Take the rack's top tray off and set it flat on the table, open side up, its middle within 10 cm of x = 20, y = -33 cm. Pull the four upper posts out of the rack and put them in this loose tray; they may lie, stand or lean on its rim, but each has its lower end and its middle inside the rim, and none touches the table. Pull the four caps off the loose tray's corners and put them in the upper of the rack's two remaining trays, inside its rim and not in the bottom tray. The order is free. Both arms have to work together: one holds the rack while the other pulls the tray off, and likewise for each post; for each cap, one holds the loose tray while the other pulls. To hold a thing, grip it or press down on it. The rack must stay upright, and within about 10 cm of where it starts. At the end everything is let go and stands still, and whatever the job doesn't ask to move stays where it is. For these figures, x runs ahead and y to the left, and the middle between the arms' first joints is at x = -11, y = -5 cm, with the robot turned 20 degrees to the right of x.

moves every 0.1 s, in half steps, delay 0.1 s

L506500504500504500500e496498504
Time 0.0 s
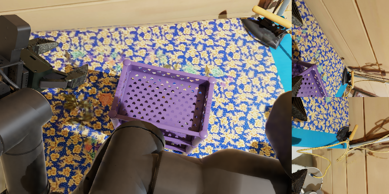C570 R678683309485557581599505515095e622674216 L462652336551559562579497438095e448660241

L523504514500514502500e489496515
L546508527500528502500e478490530
L566510534498542502500e469484546
L583516536498550504500e462478559
L597520534498558504500e460470567
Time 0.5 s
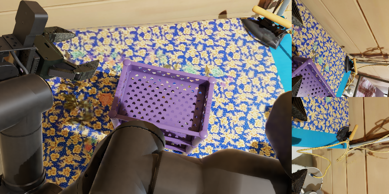C570 R678683309485557581599505515095e622674216 L475654343565561545558498419095e443657249

L602528525496562504500e457462573
L601534515494562504500e457452575
L592540504490560505500e459446575
L578544495488556505500e465440573
L559546488488548503500e468436566
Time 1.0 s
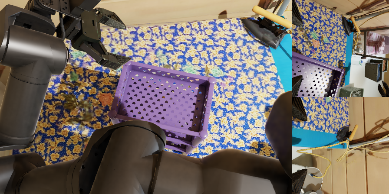C570 R678683309485557581599505515095e622674216 L500662345577564501506494400095e433645266

L539548485488540503500e474436556
L521546485486530503500e477436550
L505542488486522503500e483438541
L491536493488516503500e486444533
L486528497492510503500e490452525
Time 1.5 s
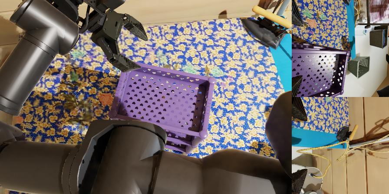C570 R678683309485557581599505515095e622674216 L506673341573563474479484404095e427630278

L484520499494504502500e493464517
L488512499e497478508
L494506500e498492504
hold
hold
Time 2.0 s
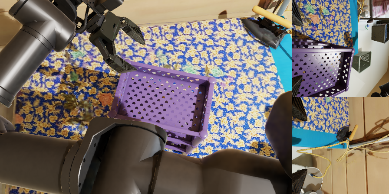C570 R678683309485557581599505515095e622674216 L504675341572563471478481404095e426625280

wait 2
L508518493e502506500
L519546483e506518496
L522554476e506524494
L515530483e504516498
L506506494
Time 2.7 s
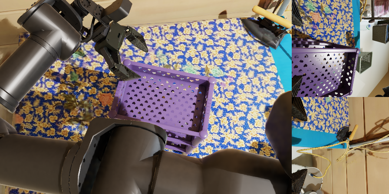C570 R678683309485557581599505515095e622674216 L507683338572563471478481404095e427627279

hold
hold
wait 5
R500500500500500500460 L500500500500502500460
R500500500500500500460 L500500500500502500460
R500500500500500500460 L500500502500500500460
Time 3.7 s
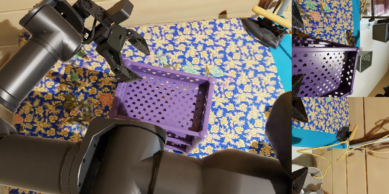C570 R678683309485557581599505515074e622674216 L507683338572563470477481405075e427628279

R500500500500500500460 L500500502500500500460
R500500500500500500474 L500500500500500500460
R500500500500500500484 L498500500500500500460
R500500500500500500493 L498500500500500500463
L500500502500500500477
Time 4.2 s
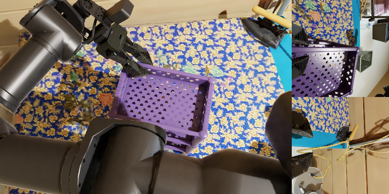C570 R678683309485557581599505515032e622674216 L507683338572563470477481404011e427628279

L500500500500500500489
L498500500500500500489
L498500500498500500489
hold
hold
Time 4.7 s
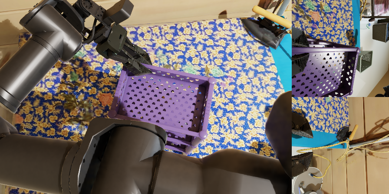C570 R678683309485557581599505515032e622674216 L507683338572563470477481405011e427628280

hold
hold
R495496508502498500500e502500504
R478484534506492500500e507500512
R454468567510486499500e516500523
R430450595514478501500e523498537
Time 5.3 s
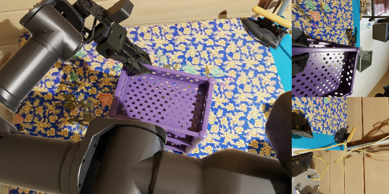C570 R673681316481554582598504519032e624674219 L507683338572563470477481405011e427628280

R403434613518470501500e527498548
R380420622522466499500e532494554
R352414620522460499500e534490560
R329414608518456499500e539486566
R312416589516454497500e541480569
